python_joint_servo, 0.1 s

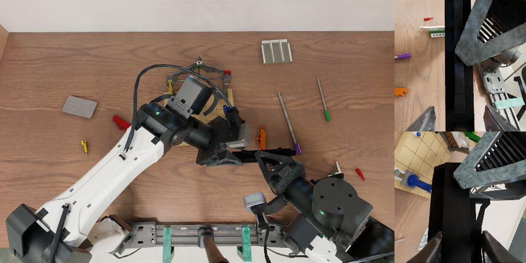R joints 45 28 44 -45 8 -97, 177 -118 268, 74 49 -47, 27 42 87, 30. L joints -40 87 74 -48 55 42, 192 -68 247, -27 -82 -51, -96 19 22, 40. Camera 62 32 784, 33 -1 -94, 0 -100 0
right.servo_j([0.791, 0.492, 0.776, -0.779, 0.137, -1.698])
right.gripper.move(0.030)
left.servo_j([-0.693, 1.524, 1.295, -0.841, 0.962, 0.726])
left.gripper.move(0.040)

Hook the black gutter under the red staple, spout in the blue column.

right.gripper.move(0.000)
left.gripper.move(0.000)
